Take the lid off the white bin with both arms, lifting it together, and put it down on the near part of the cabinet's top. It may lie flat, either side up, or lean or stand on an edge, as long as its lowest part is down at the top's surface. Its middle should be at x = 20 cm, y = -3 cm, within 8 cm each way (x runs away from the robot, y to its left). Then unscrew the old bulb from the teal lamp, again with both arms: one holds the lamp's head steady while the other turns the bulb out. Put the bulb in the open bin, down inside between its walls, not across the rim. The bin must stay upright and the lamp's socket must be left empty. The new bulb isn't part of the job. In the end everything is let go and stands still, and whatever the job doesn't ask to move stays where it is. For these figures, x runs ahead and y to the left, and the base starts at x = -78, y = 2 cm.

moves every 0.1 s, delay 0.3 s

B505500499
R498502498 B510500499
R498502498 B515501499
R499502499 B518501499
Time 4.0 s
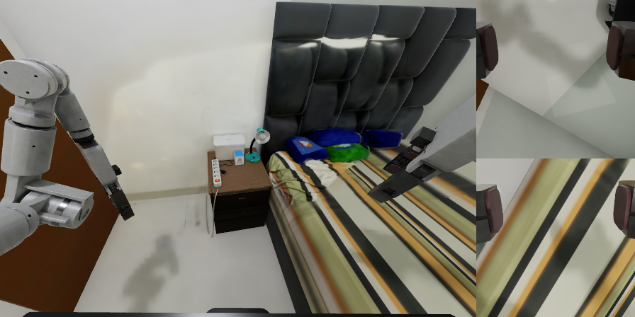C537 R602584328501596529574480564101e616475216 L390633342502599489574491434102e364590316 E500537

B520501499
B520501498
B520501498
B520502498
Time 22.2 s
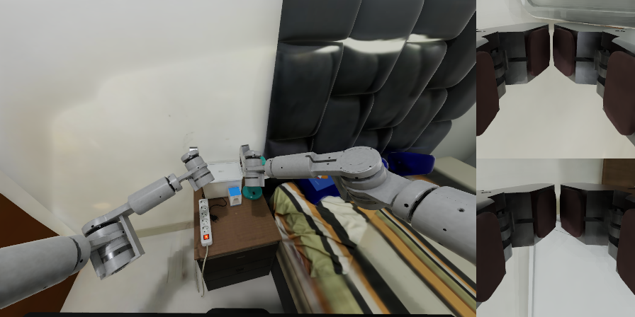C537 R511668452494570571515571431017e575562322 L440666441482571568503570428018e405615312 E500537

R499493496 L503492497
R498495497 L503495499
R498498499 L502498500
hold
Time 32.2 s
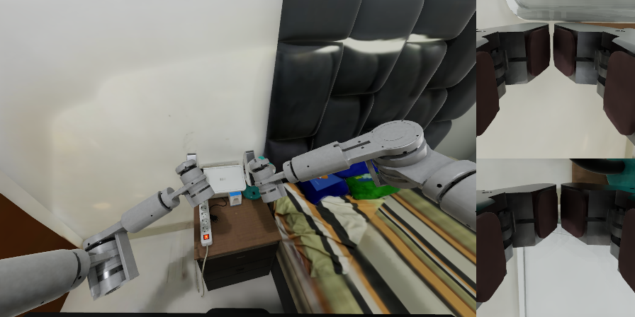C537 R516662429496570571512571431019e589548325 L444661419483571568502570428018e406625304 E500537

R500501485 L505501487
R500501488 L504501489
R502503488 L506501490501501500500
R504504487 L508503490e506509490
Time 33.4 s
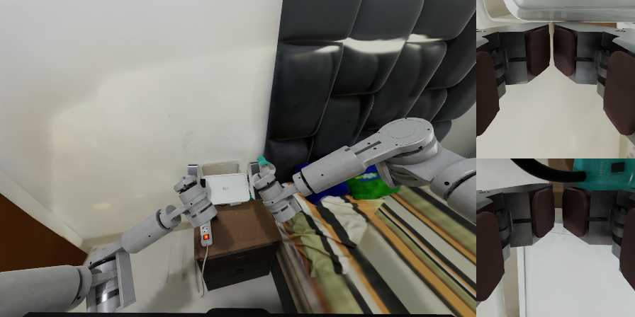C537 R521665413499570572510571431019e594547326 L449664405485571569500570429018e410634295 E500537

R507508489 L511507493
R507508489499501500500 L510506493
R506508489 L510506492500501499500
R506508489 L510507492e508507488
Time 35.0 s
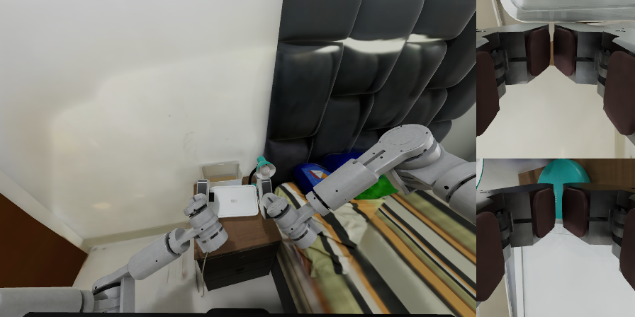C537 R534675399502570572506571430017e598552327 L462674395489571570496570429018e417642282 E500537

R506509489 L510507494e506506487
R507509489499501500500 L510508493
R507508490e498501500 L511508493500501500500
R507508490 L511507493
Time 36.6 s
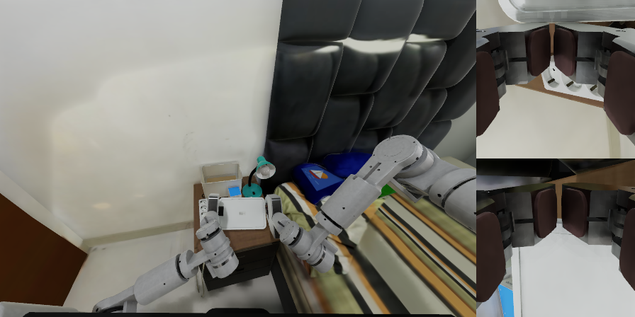C537 R545688387505570572503571430016e599559327 L473687386492571570493570429018e421647270 E500537

R503515494 L507513496
R504514495 L506512496
R503514496e496505499 L505512497
R502514496e495506499 L506513497e503503489
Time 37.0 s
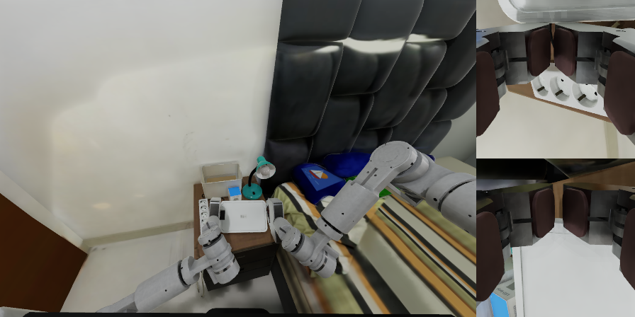C537 R547693385505569572502572430018e599563327 L475693385492571570492570429018e422648266 E500537

R502514496 L505514497e504503488
R502515496 L505515496
R501511497 L504509497
R500511498 L504509499
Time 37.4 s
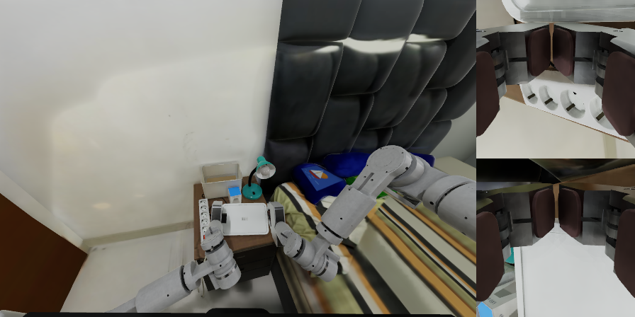C537 R548698384505569572502572431018e599566327 L477698383492570571492570429018e422649263 E500537

R500513498 L503512499
R500511498 L502510499
R499510498 L502509499e503502492
R499511499 L502510500e503502491
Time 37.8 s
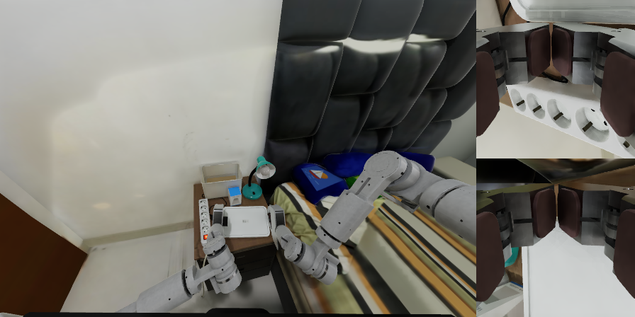C537 R549703384505569572503572431018e598570326 L478703383492571570492570429018e422650261 E500537

R499511499 L502510499
R499509499 L502508500
R500506499 L501505500
R502504499 L499503500
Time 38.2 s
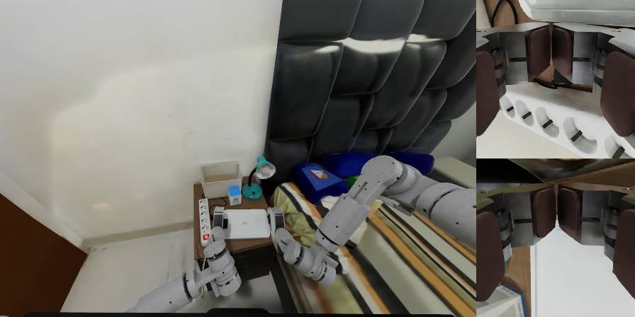C537 R549707383505569572503572431018e598573326 L478707382492571570492570429018e422650259 E500537

R500506496 L497501500
R505502499 L495501500
R506499499 L496498500
R505496500 L496495499e502501494
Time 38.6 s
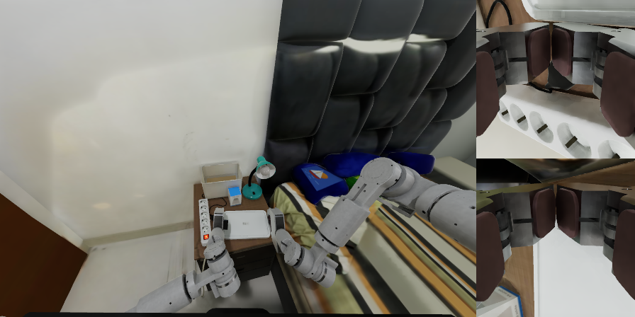C537 R549708383505569572502572431018e598574326 L478708383493571571492570429018e421650259 E500537

R503493500499500499509 L498492499500500500512e504500495
R501490500500500499509 L500491499500500500512
R501488499500500500518 L501488500500500500523
R501488499500500500520 L500487499500500500519
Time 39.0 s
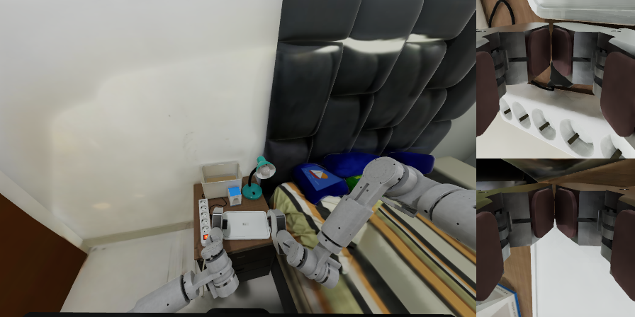C537 R550707382504570571502571430024e600573326 L478706382495571571492570429026e421651258 E500537

R501488499500500500520 L500487498500500500527
R501488498499500499514 L500488498500500500520
R501488498499500499520e497485501 L501487498500500500527
R500488498500500500515 L501487498500500500520
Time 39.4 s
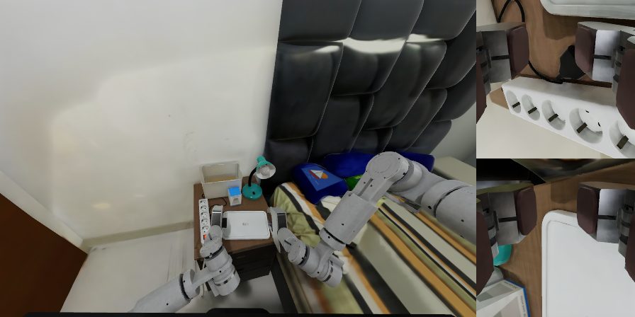C537 R549702381503570571502571430054e600569327 L477701381494571570492570429063e423650257 E500537

R500488498500500500505 L501488498500500500506
R501491498 L500490498
R501494499 L500493499
R501496499 L500495499
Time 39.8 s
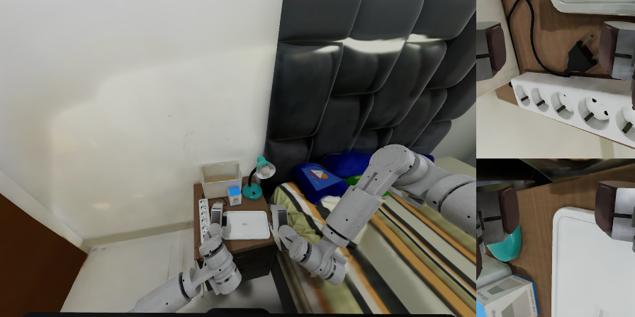C537 R549697380504571571502571429072e600564327 L477696380494571570492570429090e424650258 E500537

L500498499
hold
hold
hold
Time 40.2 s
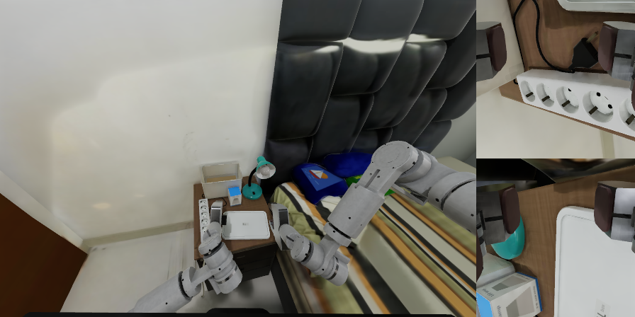C537 R549695380504571571502571429070e600562327 L477694380494571570492570429090e425650258 E500537

hold
hold
hold
hold
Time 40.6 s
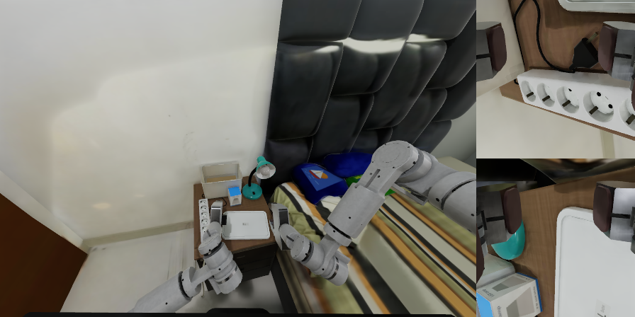C537 R550695380504571571503571429072e600562327 L477694380494571570492570429090e425650258 E500537

hold
hold
hold
hold
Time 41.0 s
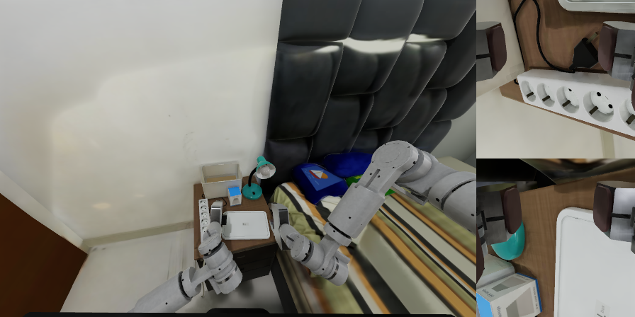C537 R550695380504571571503571429074e600562327 L477694380494571570492570429090e425650258 E500537

L500500501e498500501
L501499503500499498500e498500503
L502497506500497495500e498499506
L502496508500495494500e498498510
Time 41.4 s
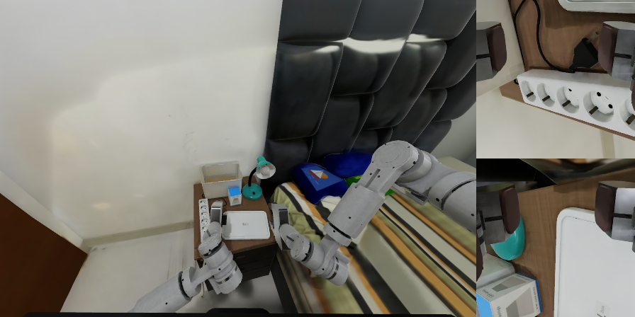C537 R550695380504571571503571429074e600562327 L477694380494571570492570429090e425650259 E500537

L503494511501494493500e498496514
L503492513501492491500e497496517
L504491515500491489500e498494520
L504489518500490488500e498492522
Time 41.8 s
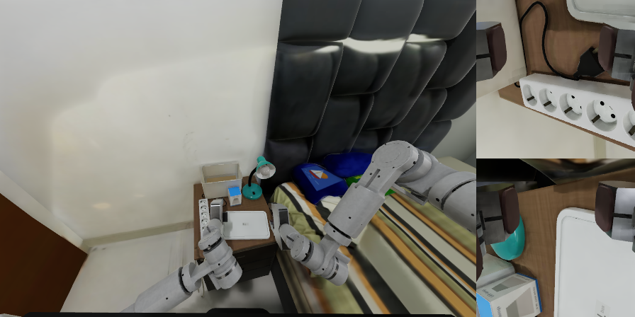C537 R550695380504571571503571429071e600562327 L480692383496571570504571429090e425648263 E500537

L504487519500489487500e497491524
L504485520500488486500e496490526
L504483521501487485500e496488527
L504482522500486485500e496486528
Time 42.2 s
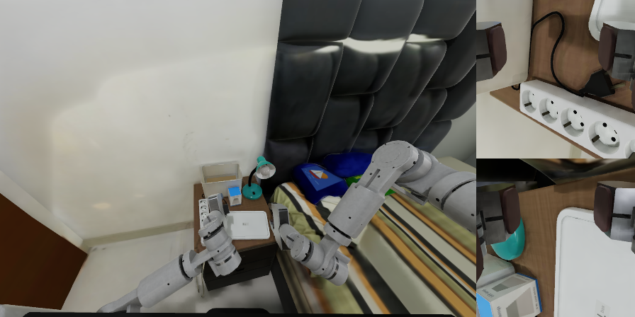C537 R550695380504571571503571429070e600562327 L482688390499572570527567431090e424645271 E500537

L504481522499485484500e497484530
L504477523500484483500e496482530
L505475522500485483500e495481530
L503475522499484483500e495480529
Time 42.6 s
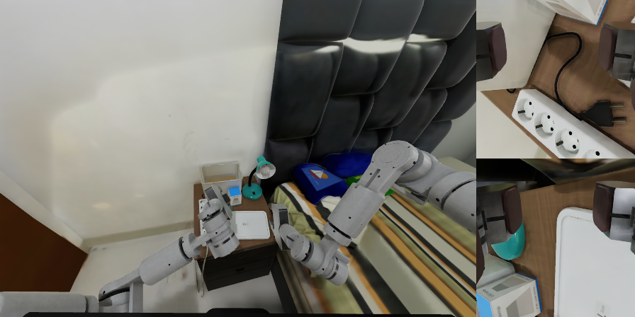C537 R550695380504571571503571429073e600562327 L484681398501573569557556440090e422640282 E500537

L503473522499483483500e496478529
L503472520499484483500e495477528
L503471519499484483500e494476527
L502470518499483483500e495475526
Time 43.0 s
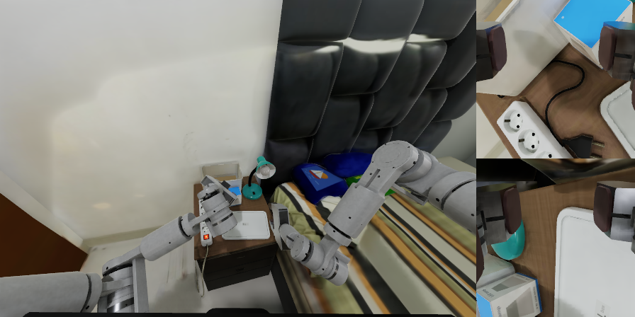C537 R550695380504571571503571429074e600562327 L486671406504573568583536457090e421631295 E500537

L502469517499484483500e495474524
L502469515498484484500e495474523
L501469513498484484500e496473522
L502469512499485485500e495474519
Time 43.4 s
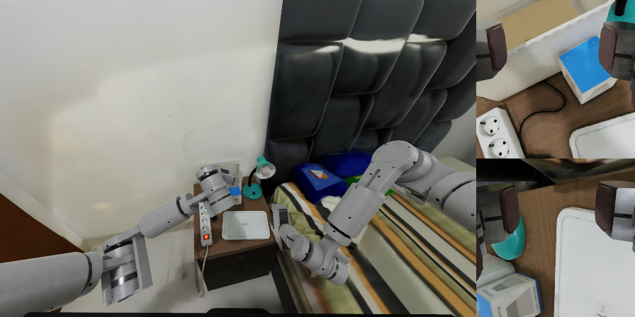C537 R550695380504571571503571429073e600562327 L488660413507574567597511479090e419621305 E500537

L502471511498486486500e496475517
L501472509498487487500e497475516
L501473508498488488500e496477514
L501475506498489489500e496478512
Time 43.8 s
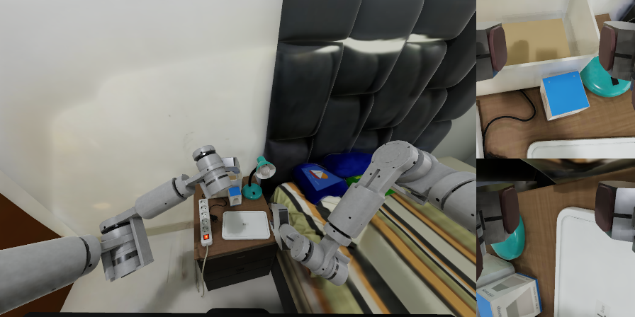C537 R550695380504571571503571429071e600562327 L489648418508575566599487502090e417610313 E500537

L500477505499490490500e496481510
L500480504499491491500e497484508
L500484503499493493500e498485507
L500486503499494495500e498487506
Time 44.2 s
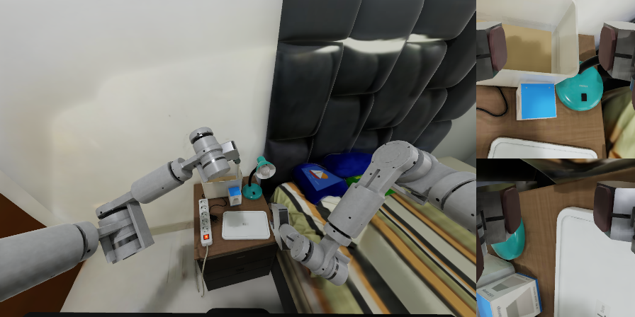C537 R550695380504571571503571429070e600562327 L490638420510575565594471519090e416601319 E500537

L499490502499496496500e499491504
L500494501500498497500e499496502
Le500498501
hold
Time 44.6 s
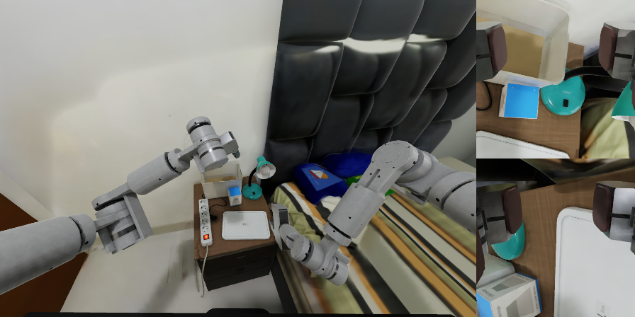C537 R550695380504571571503571429074e600562327 L490633421511575565589463528090e416597321 E500537

hold
hold
hold
hold
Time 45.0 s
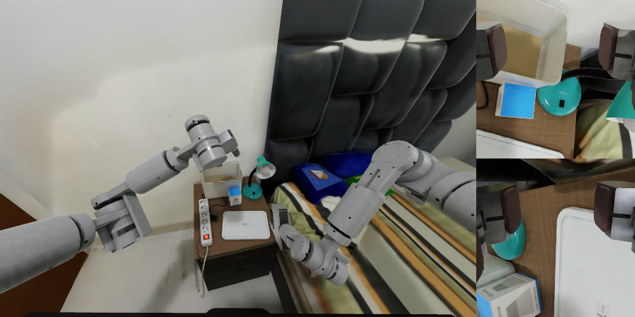C537 R550695380504571571503571429074e600562327 L489632421511575565588462529090e415596321 E500537

hold
hold
hold
hold
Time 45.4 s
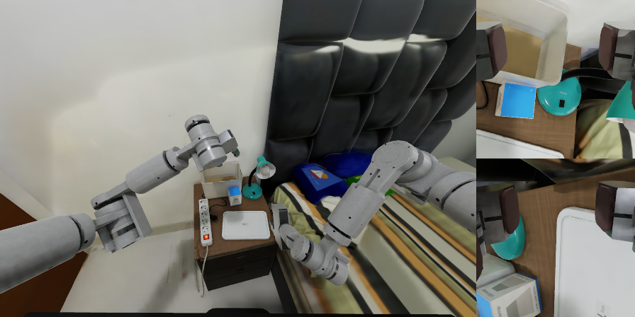C537 R550695380504571571503571429073e600562327 L489632421511575565588462529090e415596321 E500537

hold
hold
hold
R498500501501500501500e499502500
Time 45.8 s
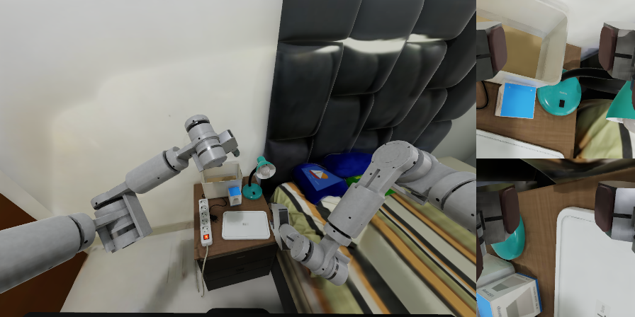C537 R550695380504571571503571429070e600562327 L489632421511575565588462529090e415596321 E500537

R497499504502501503500e500504500
R494496509503503505500e500506500
R492494513505505508500e499508500
R490493515506506511500e499511500
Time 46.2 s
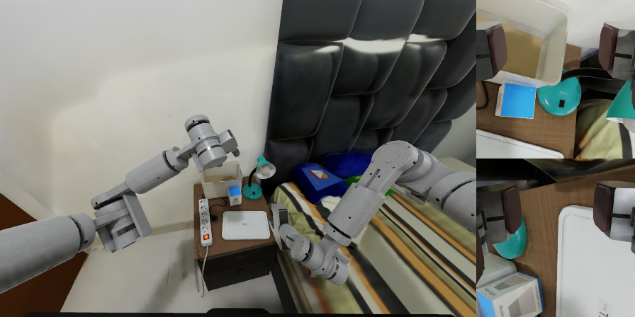C537 R548694381503570572500572430071e600563327 L489632421511575565588462529090e415596321 E500537

R487491517507507513500e499512499
R484488519508508515500e498515499
R482486519509507518500e499516499
R481485518509507520500e500517499
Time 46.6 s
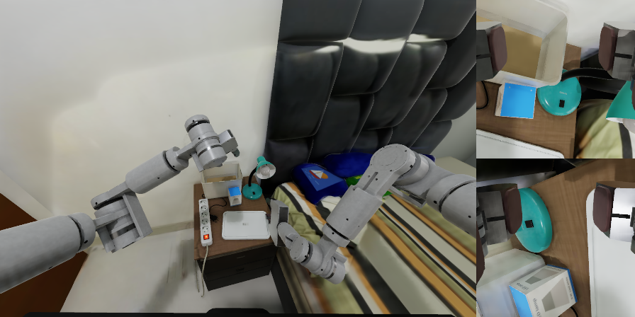C537 R545690388499563578482577438074e601566327 L489632421511575565588462529090e415596321 E500537

R481483517509507521500e499518498
R479481516509507523500e499519498
R479480513509506524500e499519497
R478479510508504525500e499519497
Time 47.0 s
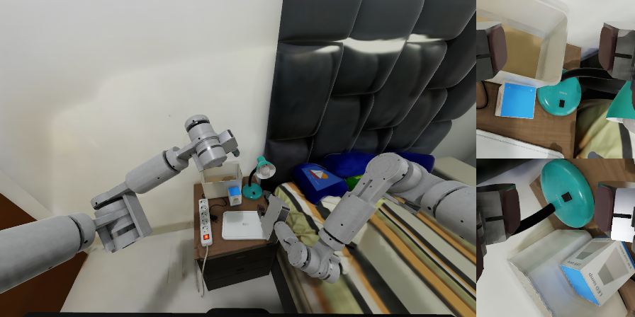C537 R536682396491549586453574453074e600573326 L489632421511575565588462529090e415596321 E500537

R478479507507503526500e500518497
R479478504507503526500e500519496
R479478500506501525500e499519496
R480479497505500525500e500517496
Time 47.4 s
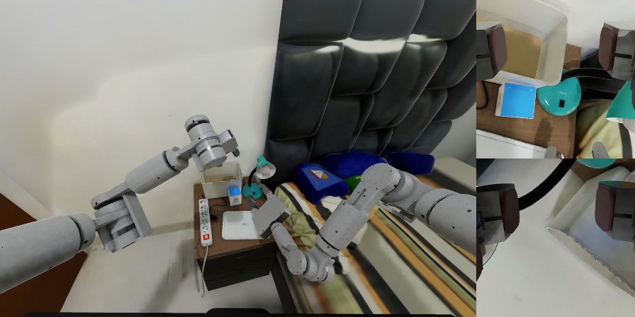C537 R526672401481533593424555466072e600580325 L489632421511575565588462529090e415596321 E500537

R482479496504499524500e500516496
R483482493503498522500e501515496
R485483493502498520500e500514496
R487486492502498518500e500512496
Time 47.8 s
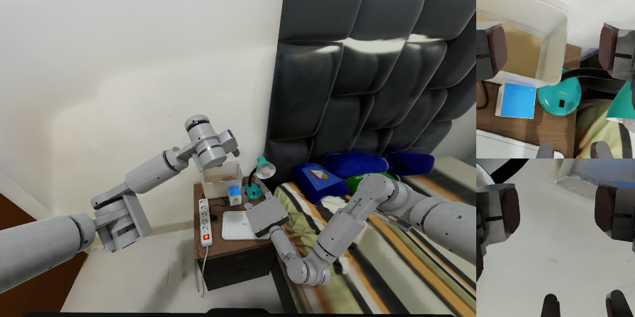C537 R518662401472516595408525469070e600588323 L489632421511575565588462529090e415596321 E500537

R489487492502497516500e499511496
R491490492501497512500e500508497
R494493494500498508500e500505498
R497497497500499505500e500504499
